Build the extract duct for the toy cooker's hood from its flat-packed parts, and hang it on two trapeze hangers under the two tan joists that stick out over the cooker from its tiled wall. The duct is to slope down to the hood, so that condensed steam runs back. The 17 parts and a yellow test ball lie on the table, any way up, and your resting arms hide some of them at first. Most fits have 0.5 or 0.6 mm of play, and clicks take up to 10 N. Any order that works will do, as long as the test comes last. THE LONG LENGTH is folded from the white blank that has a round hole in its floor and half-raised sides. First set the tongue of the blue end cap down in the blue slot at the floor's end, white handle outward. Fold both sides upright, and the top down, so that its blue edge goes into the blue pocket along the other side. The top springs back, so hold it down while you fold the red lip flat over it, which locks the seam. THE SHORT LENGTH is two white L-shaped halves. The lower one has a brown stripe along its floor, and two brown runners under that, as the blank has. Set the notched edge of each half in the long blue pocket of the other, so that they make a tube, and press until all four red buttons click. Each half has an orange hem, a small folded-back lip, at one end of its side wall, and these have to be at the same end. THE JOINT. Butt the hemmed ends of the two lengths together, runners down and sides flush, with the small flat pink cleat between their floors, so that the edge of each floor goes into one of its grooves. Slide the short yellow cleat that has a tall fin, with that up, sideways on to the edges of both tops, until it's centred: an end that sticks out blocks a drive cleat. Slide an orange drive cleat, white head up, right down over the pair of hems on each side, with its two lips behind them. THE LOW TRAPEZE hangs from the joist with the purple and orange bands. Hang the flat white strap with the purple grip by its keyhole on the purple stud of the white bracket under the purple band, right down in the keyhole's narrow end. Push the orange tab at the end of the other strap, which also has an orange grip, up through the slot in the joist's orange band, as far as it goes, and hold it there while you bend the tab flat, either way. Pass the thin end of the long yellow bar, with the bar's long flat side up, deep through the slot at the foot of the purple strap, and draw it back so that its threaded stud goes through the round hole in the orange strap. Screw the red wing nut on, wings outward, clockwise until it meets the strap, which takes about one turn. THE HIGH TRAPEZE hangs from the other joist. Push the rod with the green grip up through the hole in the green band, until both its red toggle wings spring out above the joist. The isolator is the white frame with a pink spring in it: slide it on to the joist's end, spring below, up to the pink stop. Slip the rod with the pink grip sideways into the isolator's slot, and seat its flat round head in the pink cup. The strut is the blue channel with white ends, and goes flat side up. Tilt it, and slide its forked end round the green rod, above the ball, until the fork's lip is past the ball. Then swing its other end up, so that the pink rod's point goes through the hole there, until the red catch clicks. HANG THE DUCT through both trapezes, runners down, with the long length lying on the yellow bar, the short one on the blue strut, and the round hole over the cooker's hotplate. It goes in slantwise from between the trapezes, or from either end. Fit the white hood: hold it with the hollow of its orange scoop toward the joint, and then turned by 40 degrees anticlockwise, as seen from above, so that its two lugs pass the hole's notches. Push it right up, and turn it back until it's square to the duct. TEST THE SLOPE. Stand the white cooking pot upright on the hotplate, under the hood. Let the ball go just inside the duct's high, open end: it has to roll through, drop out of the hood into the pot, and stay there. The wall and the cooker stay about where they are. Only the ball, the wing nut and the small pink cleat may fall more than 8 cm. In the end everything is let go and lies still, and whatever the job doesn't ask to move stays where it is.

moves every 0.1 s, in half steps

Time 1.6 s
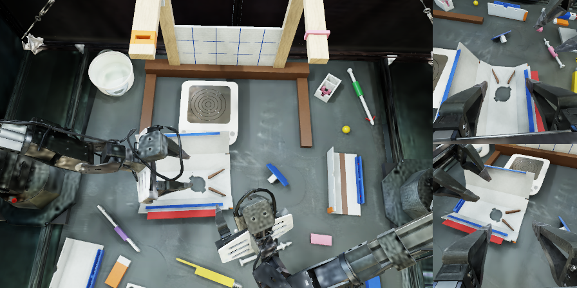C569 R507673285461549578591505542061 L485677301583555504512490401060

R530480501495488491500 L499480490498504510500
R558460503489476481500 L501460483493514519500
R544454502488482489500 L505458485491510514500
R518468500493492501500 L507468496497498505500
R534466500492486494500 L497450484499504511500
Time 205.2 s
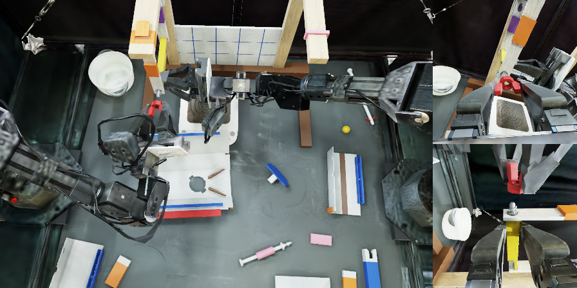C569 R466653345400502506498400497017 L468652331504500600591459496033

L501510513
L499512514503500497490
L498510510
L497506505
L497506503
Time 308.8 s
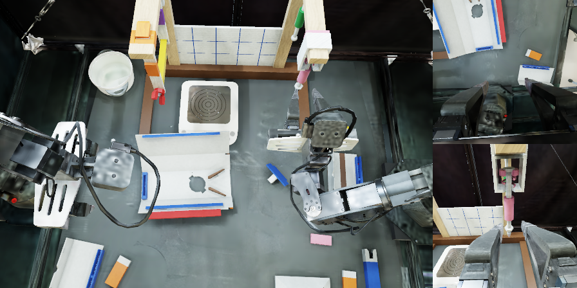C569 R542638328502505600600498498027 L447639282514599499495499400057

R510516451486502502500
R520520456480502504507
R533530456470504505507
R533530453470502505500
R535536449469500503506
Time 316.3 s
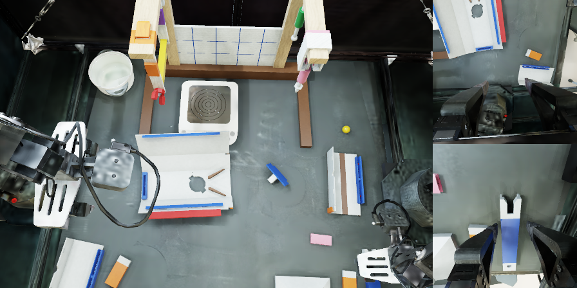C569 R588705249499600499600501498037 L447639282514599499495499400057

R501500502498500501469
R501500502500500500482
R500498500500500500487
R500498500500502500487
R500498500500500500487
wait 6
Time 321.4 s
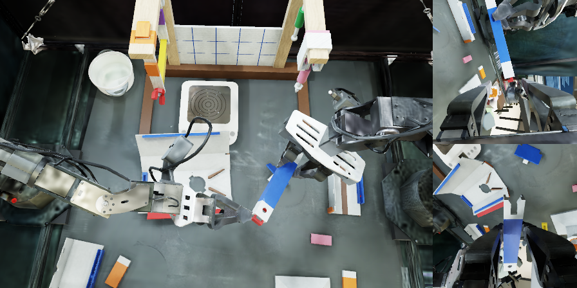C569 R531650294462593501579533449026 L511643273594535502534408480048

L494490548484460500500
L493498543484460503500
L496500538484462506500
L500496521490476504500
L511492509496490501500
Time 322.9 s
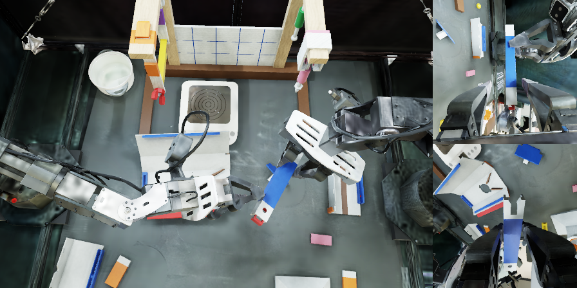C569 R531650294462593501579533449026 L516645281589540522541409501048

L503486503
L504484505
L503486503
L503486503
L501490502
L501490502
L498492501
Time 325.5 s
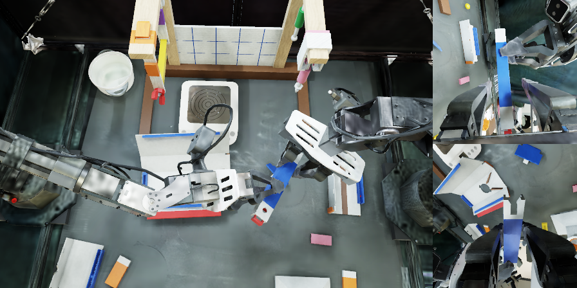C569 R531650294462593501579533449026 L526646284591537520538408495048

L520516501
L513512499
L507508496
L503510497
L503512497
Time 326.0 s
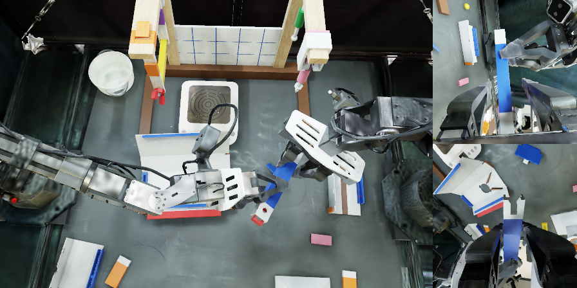C569 R531650294462593501579533449026 L528646285591537520538408495048

L503510497
L502506499
L500504500
hold
hold
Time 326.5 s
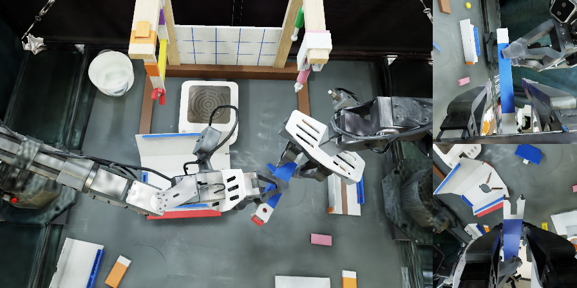C569 R531650294462593501579533449026 L528647285591537520539408496047

hold
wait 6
L500500500500502500460
L500500500500502500460
L500500500500500500474
L498498501500500500490
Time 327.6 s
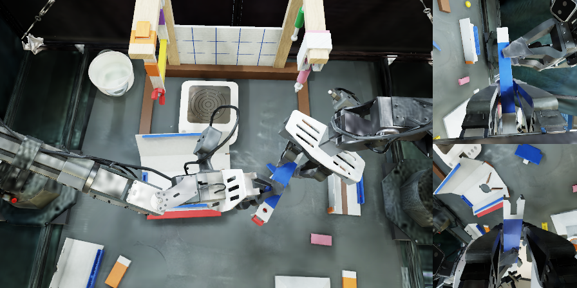C569 R531650294462593501579533449026 L528647284591537519539408496017

L500500500500500500490
L498502501500500500490
hold
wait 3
R500500500500500500516
R500500500500500500516
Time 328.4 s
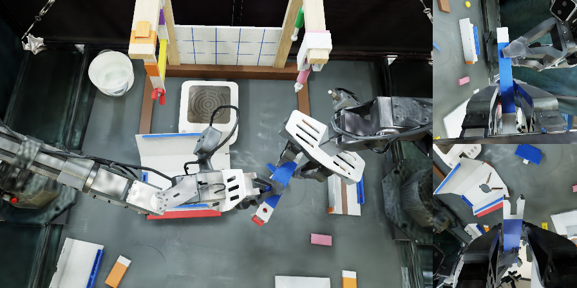C569 R531650294462593501579533449034 L528647284591537519538408496017

R500500500499500498512
hold
hold
hold
hold
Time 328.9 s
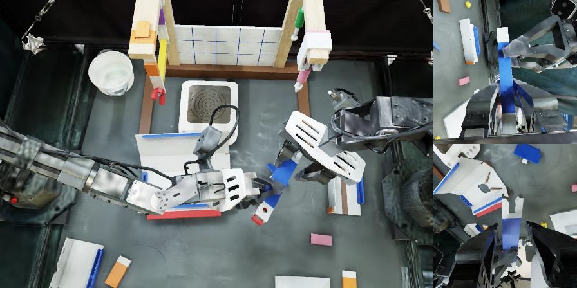C569 R531650293463593501580532449041 L528648285591537520539408496017

hold
hold
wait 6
R511478501
R520456501
R526434499
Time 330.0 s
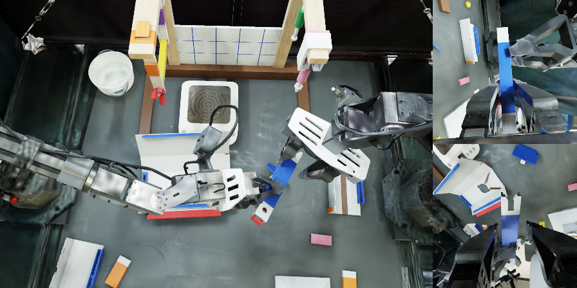C569 R533646293464593501580531449041 L528648285591537519539408496017

R528426499
R519450497
R510474499
R504488499
R502490499
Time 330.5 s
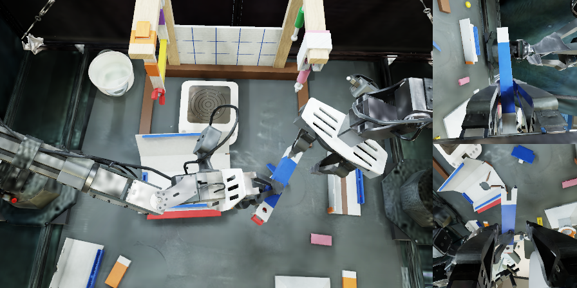C569 R536639293464593501580531449041 L528647285591537519539408496017

R502490499
R502492499
R502494499 L500504497
hold
hold
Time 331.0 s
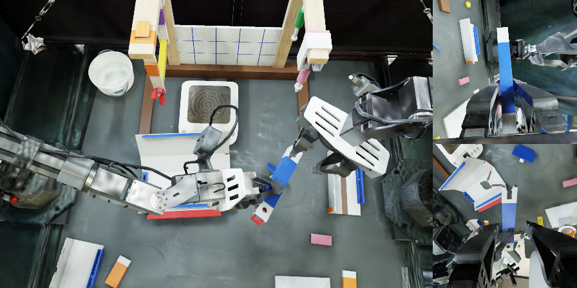C569 R536638293463593501580532449041 L528647285591537519538408496017

hold
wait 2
R507490502504500499500 L505516524505494496490
R515478505506500498500 L512530550509488489490
R517474507507498496500 L517542565514486488490
R516488510513496491506 L518548572516486488490
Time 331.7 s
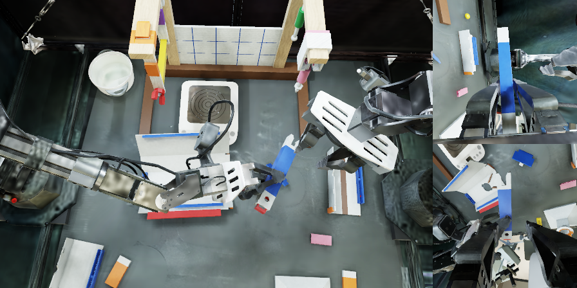C569 R538635295464593504580533450042 L530651292592530527532405496017

R517502517521494487506 L519548574518486487490
R517512517524492485500 L518546569518486487490
R517518522527492482506 L516544571518486487490
R517522525531492481505 L517540575518484487490
R513522521525492483500 L514532562513488491490
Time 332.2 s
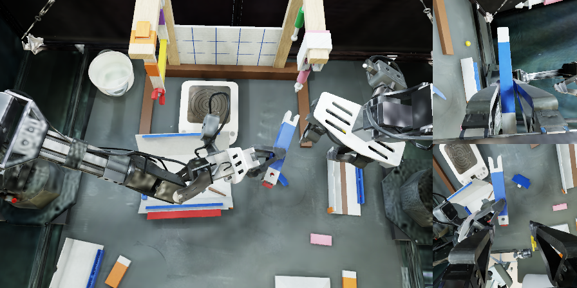C569 R542636300473594520585533460051 L533659307590516540523403489017

R515524524528492481505 L515522566514486488490
R523534530533492474505 L518516572514484485490
R526538533539490472508 L521504582517482483490
R527540535539488472505 L523492584515482481490
R529538536540488470500 L519482576514482483490
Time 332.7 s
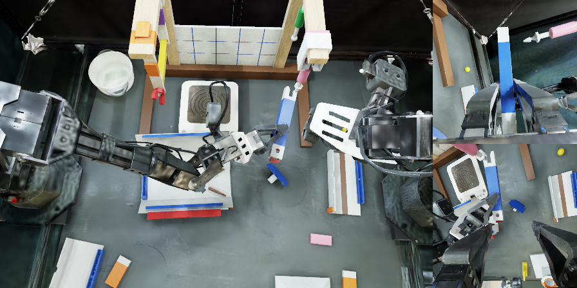C569 R546639306484590542592529473060 L537662323586503551514403481017

R529538536540490470500 L518476566512484484490
R529536536540490470500 L517476559511486485490
R530536538540490470500 L516476552511488488490
R530534538542490472500 L515478551511490488490
R530532538542490472500 L514478549509490489490
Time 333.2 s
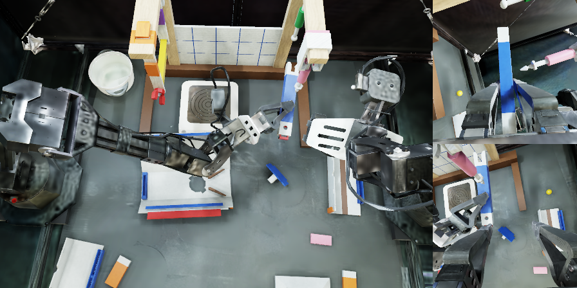C569 R552644314495576565598518487060 L540658335581491558507404474017

R529532536542490472500 L512478550509488489490
R529532536542490472500 L511476549508488488490
R529530536542490472500 L511476546511488488490
R529528536543492470500 L512474548511490488490
R530528538543492473500 L508482533508492493490
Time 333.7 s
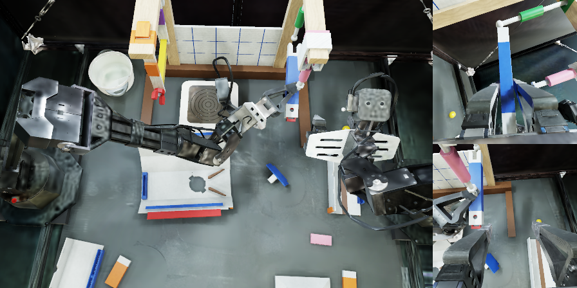C569 R558649321502555584600502496060 L542654344576482563502405470017

R529526536543490473500 L504488520505496496490
R527526535543490473500 L502490506
R527524535543490473500 L503494503
R530524535543490470500 L501492504
R529522533543488470500 L501492504
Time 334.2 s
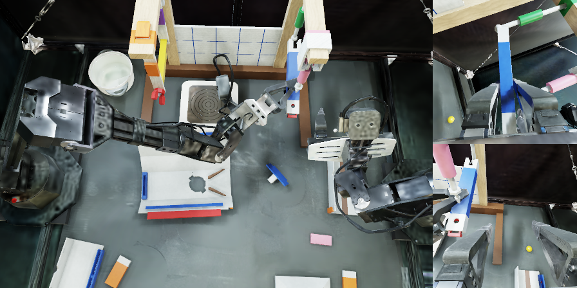C569 R563654329503528596599485501060 L542653345575480563501405469017

R526522530540488473500 L501494504
R524518527536490477500 L501498504
R520516523528492481500
R517510517519496486500
R517508514516498488500
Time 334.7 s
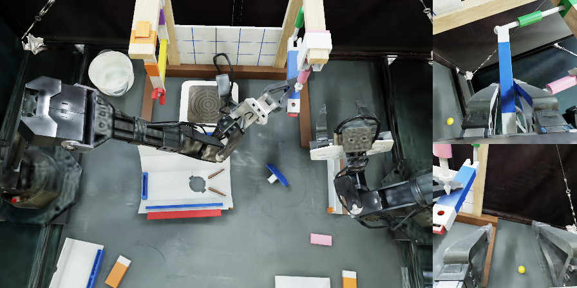C569 R565657333499509600596473503060 L543653345575480563501405468017

R517508514519498489500
R519510515521496487500
R519510515518496487500
R519508515518498487500
R516508512515498490500
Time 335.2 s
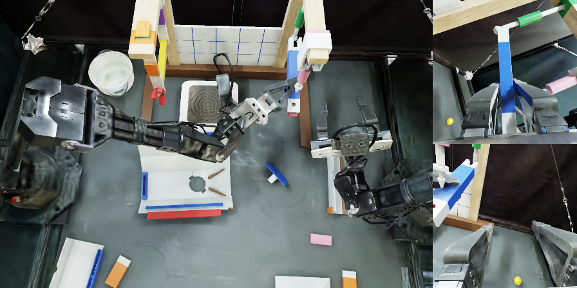C569 R567658336497499600595468502060 L543653345575480563501405468017

R515504508511498491500
R512502505508498493500
R511502504506500495500
R513504502503500495500
R513504502503500495500
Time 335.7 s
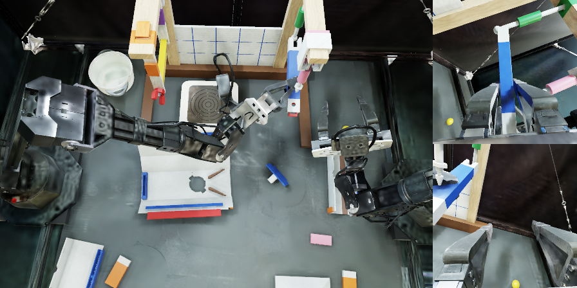C569 R568658336497496600594466502060 L543653345575480563501405468017

R508502501
R504500502
hold
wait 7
L501496504500498500490
L502490509
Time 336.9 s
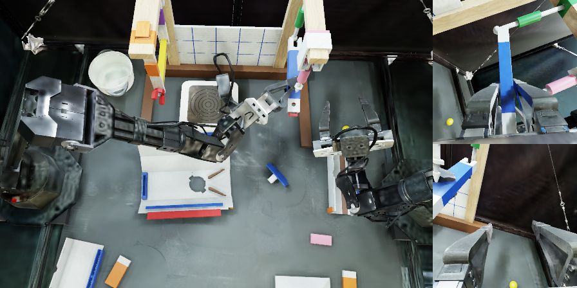C569 R568658336496495600593464502060 L543653345575480563501405468017

L502488511498496501490
L501488513
L500486516
L500484516
L500484518
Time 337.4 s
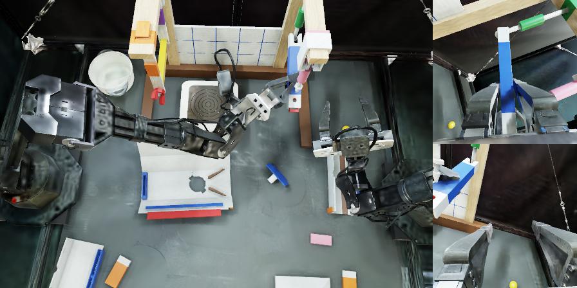C569 R568658336496495600593464502060 L543653348574481565503405469017

L500484516
L500486516
L500488516
L502486511497502497490
L501488507495502497490
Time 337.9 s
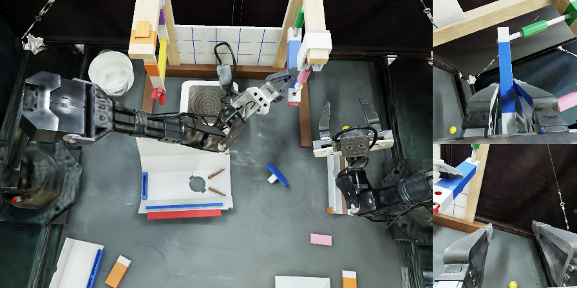C569 R568658336497495600593464502060 L543652351574482565504405469017

L500492497489502499490
L499490490485500498490
L499486490486500496490
L501488489492500497490
L501490492
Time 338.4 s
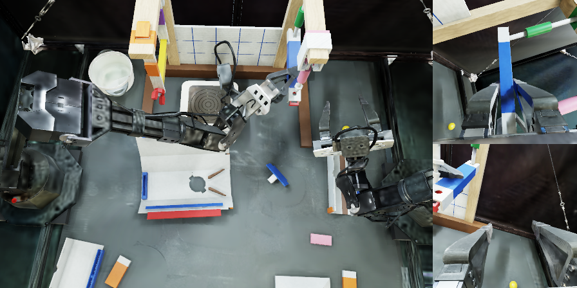C569 R568658336497495600593464502060 L543653351574486566504403475017

L500488494
L499488496
L499492493
L500490494
L500492494
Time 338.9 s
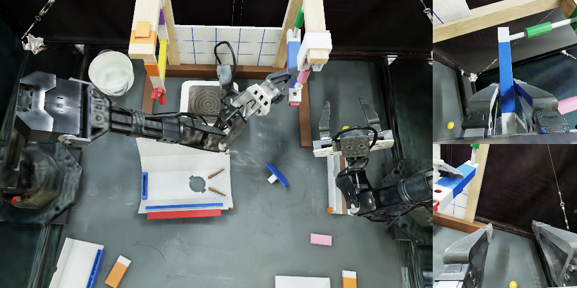C569 R568658336497495600593464502060 L543653351573486566504403476017

L500492497
L500490497
L500492497
L500494500
hold
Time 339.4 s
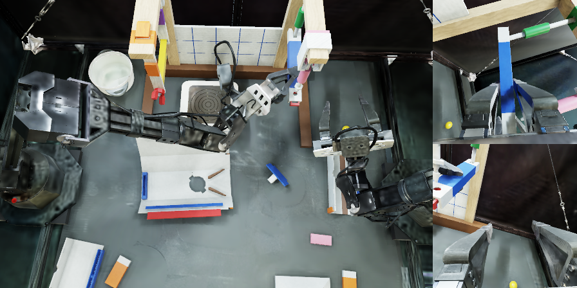C569 R568658336497495600593464502060 L543652351574486566503403476017

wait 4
L500496497496502501490
L502496493491502502490
L499492496487502501490
L499494498486500502490
L499492498486500502490
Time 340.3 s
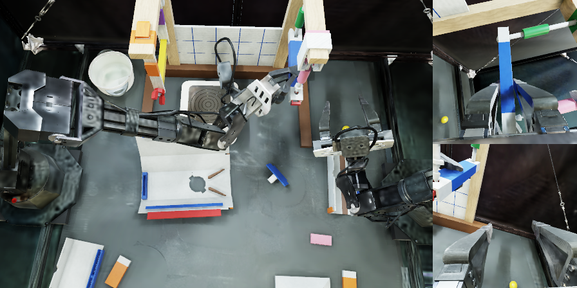C569 R568658336497495600593464502060 L543650350574491566503401484017

L498492501486498502490
L501494502486500502490
L503492500486500502490
L501494502486500502490
L500494503486500502490
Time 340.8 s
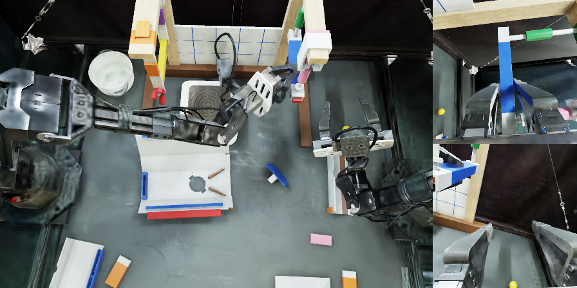C569 R568658336497495600593464502060 L543649350574499567503400495017

L502494499486500502490
L500492500487498501490
L501490502491498502490
L501488502
L501486502
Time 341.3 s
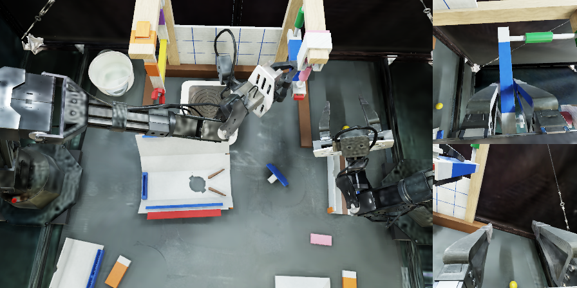C569 R568658336497495600593464502060 L543647350574505567504400503017

L501486502497500500490
L501486502
L501484502
L501488502
L501488502
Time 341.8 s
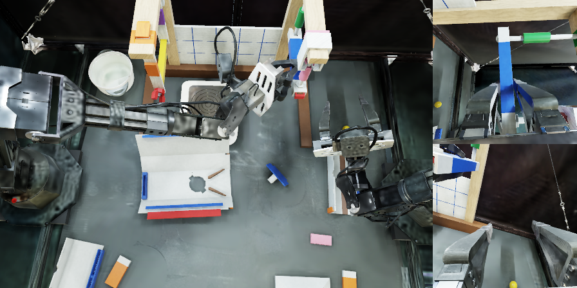C569 R568658336497495600593464502060 L543646350574506567505400504017

L501486502
L500486503
L500490503
L501490502
L501488502
L501490502
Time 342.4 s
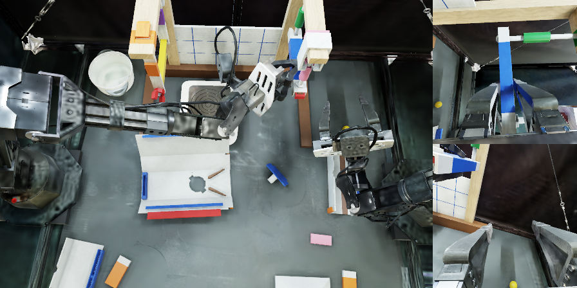C569 R568658336496495600593464502060 L543646350574507567505400504017

L501490502
L501494502
L500504503
L501506502
L501514502
L501520502
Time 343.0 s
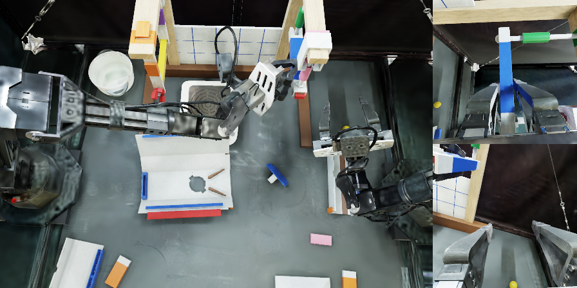C569 R568658336496495600593464502060 L543645350574506567504400504017

L500526500
L498524501
L498526501
L498526501
L498526501
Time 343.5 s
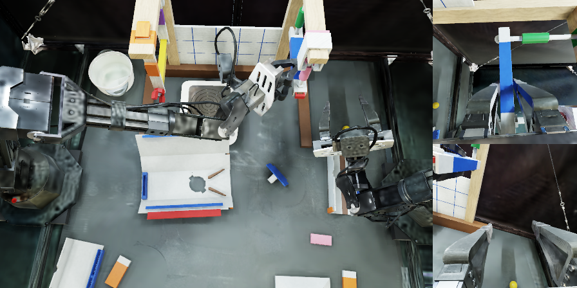C569 R568658336496495600593464502060 L543645350574504567503400504017

L500524500
L500522500
L497524500
L500522500
L498522501
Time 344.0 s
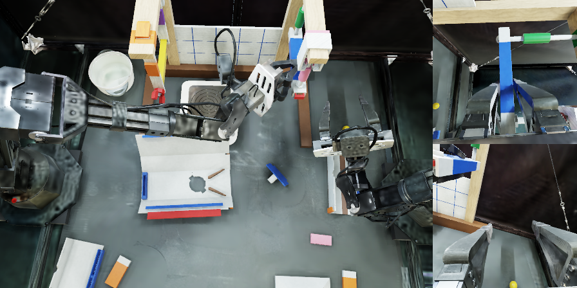C569 R568658336496495600593464502060 L543646350574504567502400503017

L498518501
L500512500
L502504499
hold
hold
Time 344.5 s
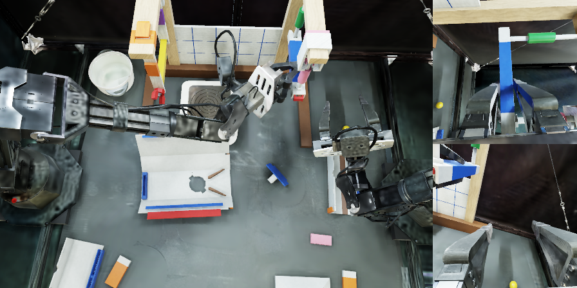C569 R568658336496495600593464502060 L543648350574505567504400504017

hold
L500502500
L500502500
L498504501
L498504501
hold
L500504500
L500504500
hold
hold
hold
hold
L500504500
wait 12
L500502500501500502514
L500502500500500500514
L501498502503500500510
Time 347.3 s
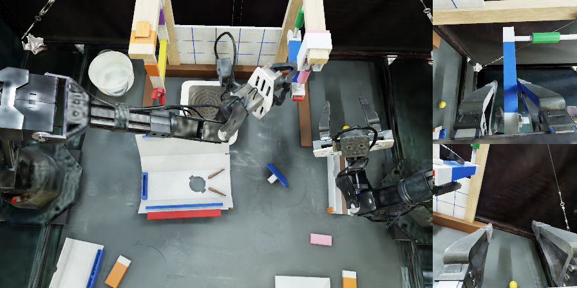C569 R568658336496495600593464502060 L543650350574506567504400504030

L502492499
L502490499
L500492500
L502492499
L500490500
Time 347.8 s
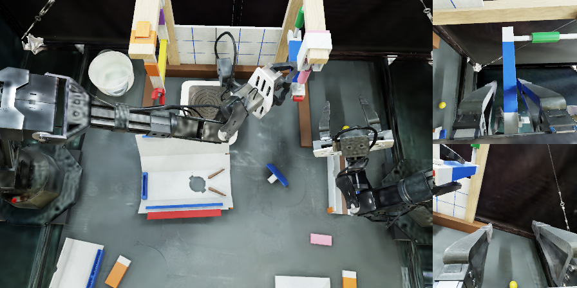C569 R568658336496495600593464502060 L543649350574506567505400503030

L500492500
L500494500
L500494500
L500496500
L500496500
L500496500
hold
L500494500
L500496503
hold
L500496500
L502496499
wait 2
R488504474498498494494 L487496488
R472510447495496491494 L471498475
